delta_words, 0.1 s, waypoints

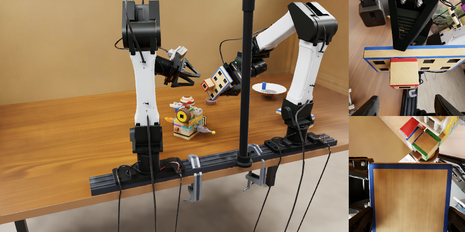R 152 339 1036, -86 29 -43, 50 66 -56, 63. L 64 307 1019, 93 38 4, 33 -73 -59, 50. Camera 517, 0 40 92, 100 1 0

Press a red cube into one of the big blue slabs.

R tipaway 0 close 41 L away 1 tipright 1 open 12
